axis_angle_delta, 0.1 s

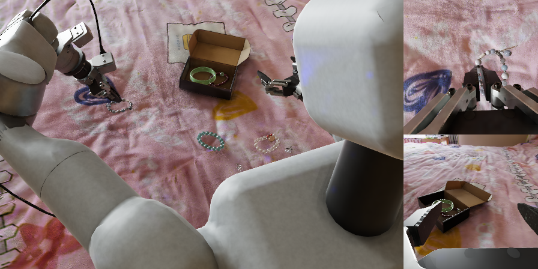R 535 -200 156, 94 17 -28, 17 -98 0, 100. L 620 200 83, -3 -42 -90, -100 -3 5, 5. Camera -133 220 1021, 51 -17 -84, -33 -94 -1

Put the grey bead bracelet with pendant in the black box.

left position: 0.3 -2.0 0.2; rotation: 0.16 -0.76 0.63 1.5; gripper: 0.0
